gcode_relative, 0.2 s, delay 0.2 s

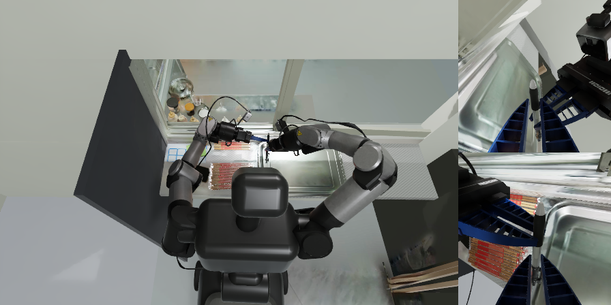R 400 -114 119, 23 49 -84, 24 -87 -44, 12. L 440 -103 136, -18 -97 -13, -51 -2 86, 15. Camera -187 36 1195, 47 3 -88, 2 -100 -2

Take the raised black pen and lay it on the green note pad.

T1 G91 G1 X0.0 Y0.0 Z0.0 A0.0 B0.0 C0.0 S5.3
T2 G91 G1 X0.0 Y0.0 Z0.0 A0.0 B0.0 C0.0 S8.6
